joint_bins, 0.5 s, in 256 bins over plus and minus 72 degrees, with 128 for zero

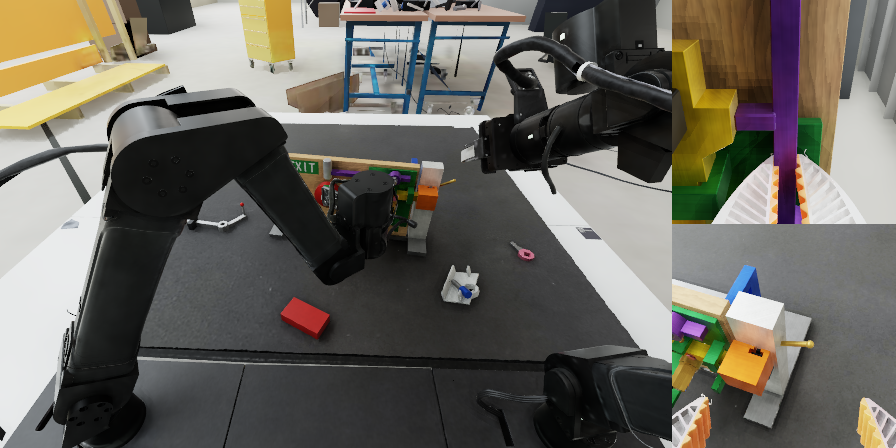R joints 15 56 53 -36 -1 -1, 304 -227 270, 78 14 -61, 18 -98 0, 60. L joints -55 123 57 67 -47 -89, 383 -72 176, 99 -17 1, -1 1 100, 8. Camera -123 -2 487, 76 2 -65, 2 -100 0

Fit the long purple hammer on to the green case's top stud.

128 128 128 128 128 128 170 128 128 128 129 128 128 52
